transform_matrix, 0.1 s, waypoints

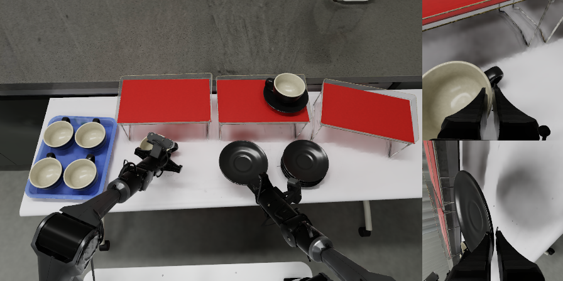R 300 -173 114, 77 31 -56, -53 -21 -83, 5. L 427 104 84, 68 -28 -68, -42 -91 -5, 6. Camera 1 0 936, 48 -5 -88, -4 -100 3
right matrix: 0.369 -0.526 0.766 0.300 -0.929 -0.205 0.307 -0.173 -0.004 -0.825 -0.565 0.114; gripper: 0.005
left matrix: 0.600 -0.420 0.681 0.427 -0.319 -0.906 -0.278 0.104 0.734 -0.050 -0.678 0.084; gripper: 0.006

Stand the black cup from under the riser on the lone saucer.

right matrix: 0.481 -0.497 0.722 0.300 -0.877 -0.269 0.399 -0.126 -0.004 -0.825 -0.565 0.104; gripper: 0.000
left matrix: 0.598 -0.412 0.688 0.427 -0.312 -0.910 -0.274 0.104 0.739 -0.051 -0.672 0.084; gripper: 0.000
